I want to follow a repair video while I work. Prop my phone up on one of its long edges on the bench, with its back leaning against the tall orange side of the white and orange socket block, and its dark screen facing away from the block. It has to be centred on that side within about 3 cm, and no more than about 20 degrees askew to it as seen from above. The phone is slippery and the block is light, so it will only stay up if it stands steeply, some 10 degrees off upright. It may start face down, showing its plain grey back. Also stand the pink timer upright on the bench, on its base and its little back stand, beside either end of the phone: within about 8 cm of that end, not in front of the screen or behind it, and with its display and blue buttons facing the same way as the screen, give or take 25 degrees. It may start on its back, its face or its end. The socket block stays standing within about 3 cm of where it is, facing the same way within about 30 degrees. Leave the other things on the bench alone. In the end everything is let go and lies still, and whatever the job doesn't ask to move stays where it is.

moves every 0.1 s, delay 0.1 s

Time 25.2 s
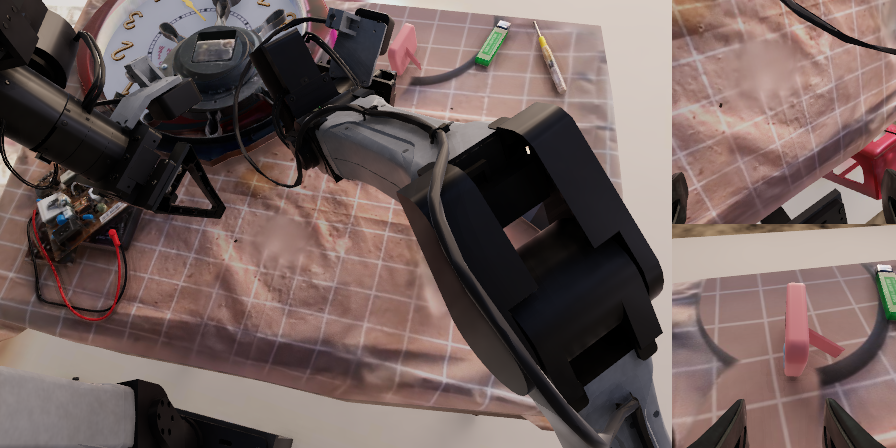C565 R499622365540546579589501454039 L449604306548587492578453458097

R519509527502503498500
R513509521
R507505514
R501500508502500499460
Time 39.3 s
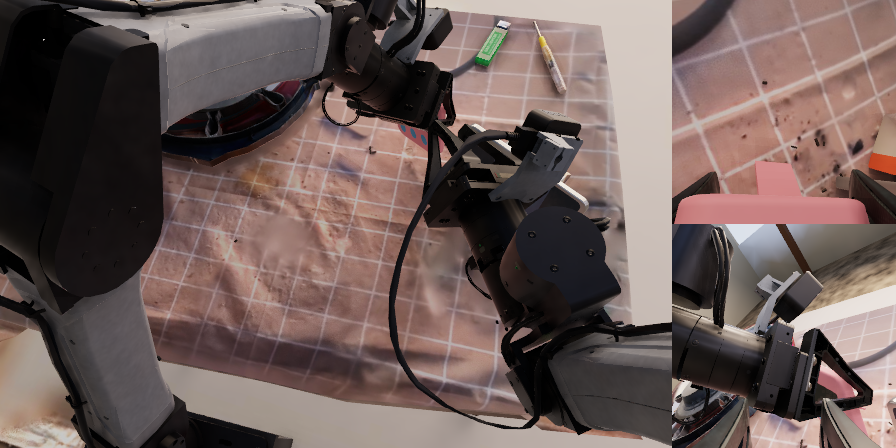C565 R515599323475503597581555519036 L514623344553582521576465446065

L495499508504499502490
L495499508504499502490
L496499508504499502490
L496499507504499502490
L496499508504499502490
L496499508504499502490
L495500508504499502490
L495499508504499502490
L496499508504499502490
L496499507504499502490
L496499507504499502490
L495499508504499502490
L495499508504498502490
L495499508504499502490
L496499508504499502490
L495499508504499502490
L496499508504499502490
L496501508504499502490
L497503509505499502490
L499511511505501503490
L500518513505502503490
L500522514505503503490
L501519515505503503490
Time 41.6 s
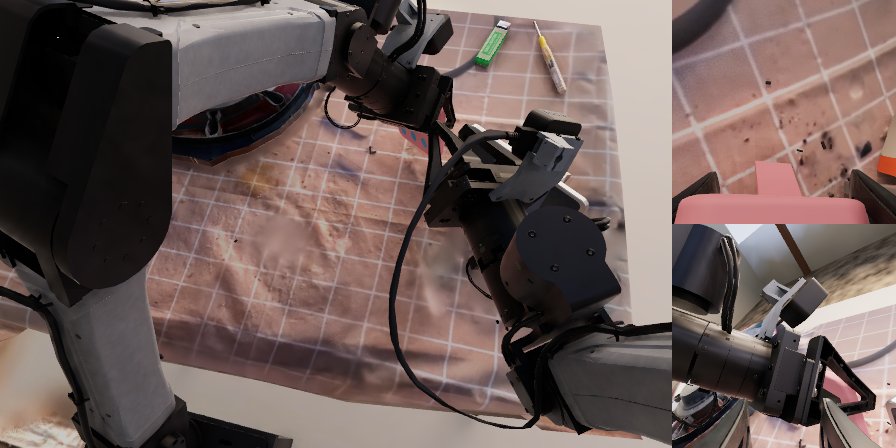C565 R515599323476503597581555519036 L514627344552583520576465445065

L501508514506502502490
L500503514506501501490
L499503511505500502518
L498503510505500502518
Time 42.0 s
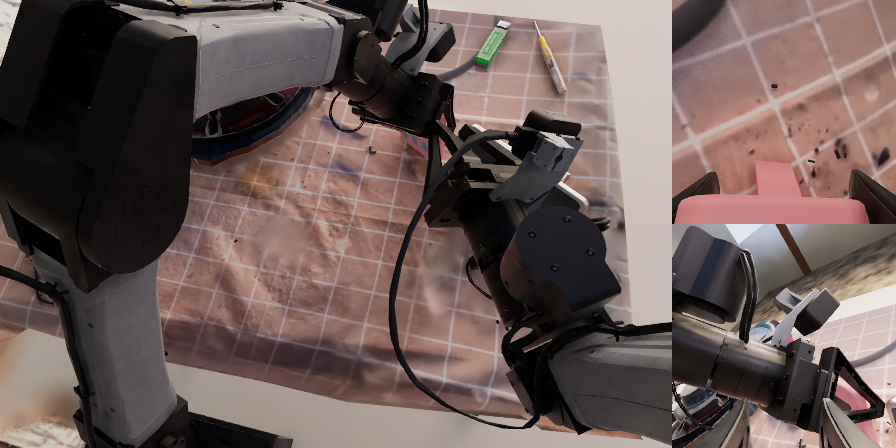C565 R515599323475503597581555519036 L515630345552583520575466443065

L498503510505500502516
L498502510505500502500
L497501510505500502500
L497501509505500502500
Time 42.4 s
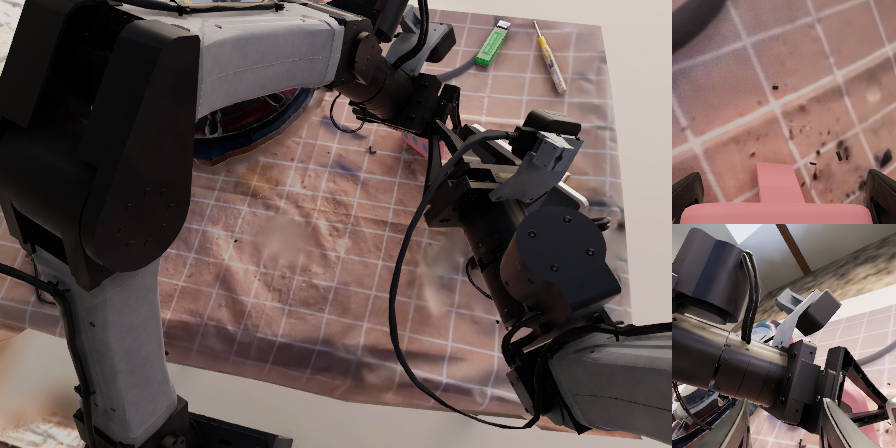C565 R515599323475503597581555519036 L515630346552583520575466443081

L497501509505500502500
L497502509504500502500
L497502509504499502500
L497501509504499502500
L493495507504499502500
L490489506504499502500
L481474502504499502500
L475460497504500502500
L473453496505500501500
L474454496505500501500
L482471496504500501500
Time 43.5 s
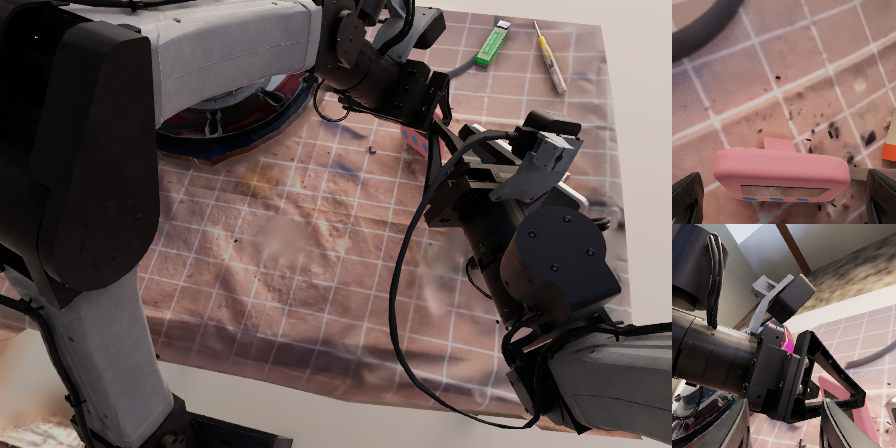C565 R515599323475503597581555519036 L511622345552583521575467442081

L488487496
L491495498
L492495500
L492495501
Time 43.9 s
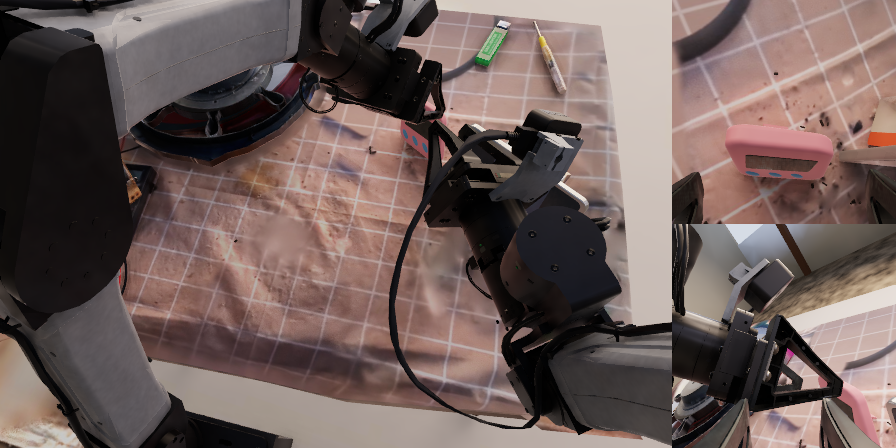C565 R515599323475503597581555519036 L509618344552583521575468442081

L492494501503500501500
L493494501503500501500
L493494502503500501500
L493493502503500501500
L493493502503500501500
L493493503503500501500
L493493503503500501500
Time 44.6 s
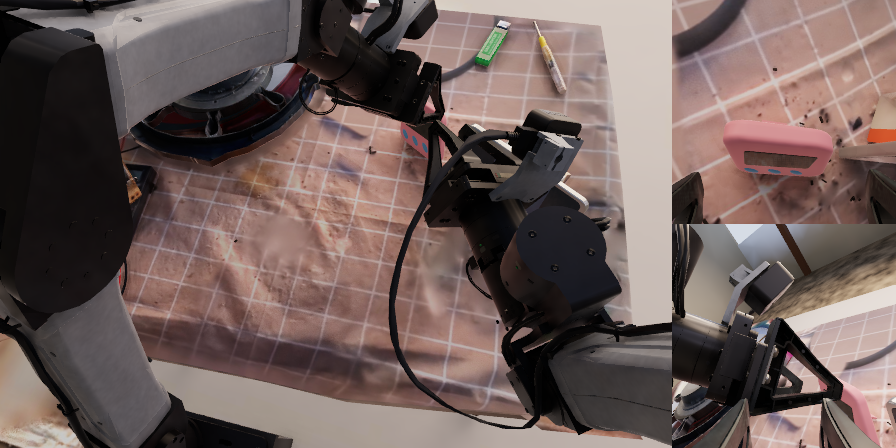C565 R515599323475503597581555519036 L509618343552583520575467442081

L493493503504500501500
L493493504504500501500
L493493504504500501500
L493493504504500501500
L493493504504499501500
L493493504504499501500
L494493504503499501500
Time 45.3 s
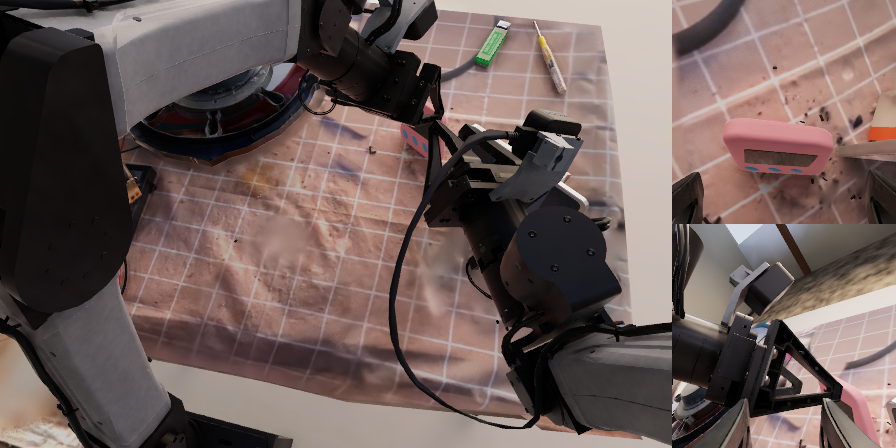C565 R515599323475503597581555519036 L508618343552583520575467442082

L495492504504500501500
L495492504504500501500
L495492504504499501500
L495492504503499501500
L495492504503499501500
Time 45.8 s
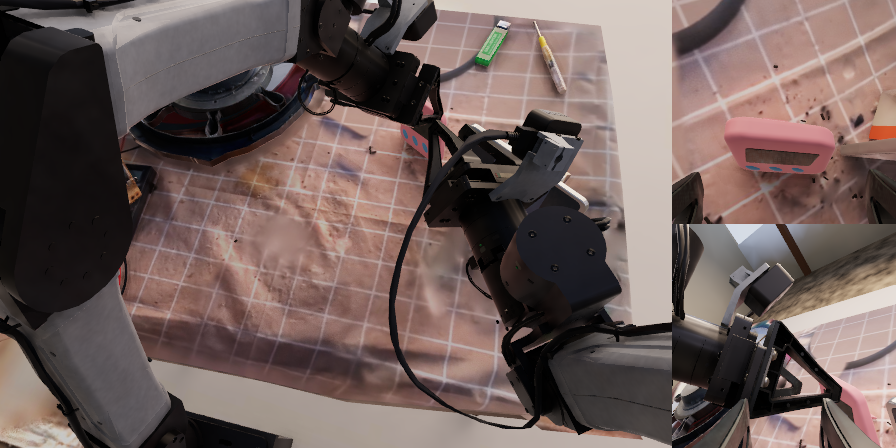C565 R515599323475503597581555519036 L508618343552583520574468442082

L495492504503499501500
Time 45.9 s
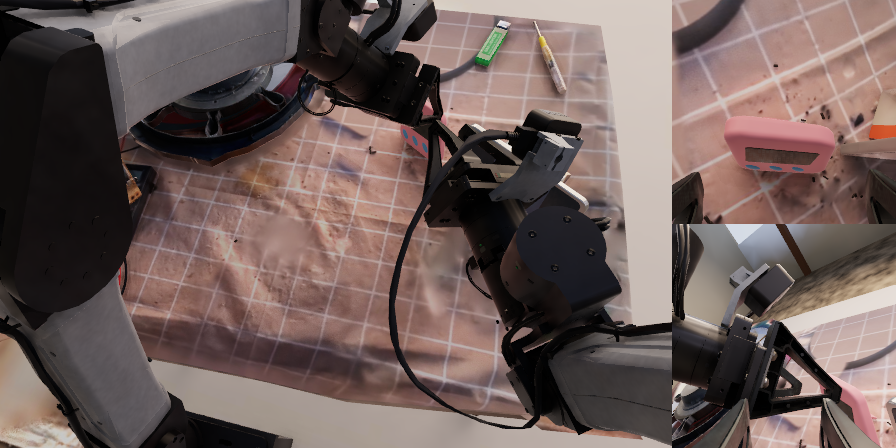C565 R515599323475503597581555519036 L508618343552583520575468442082

done
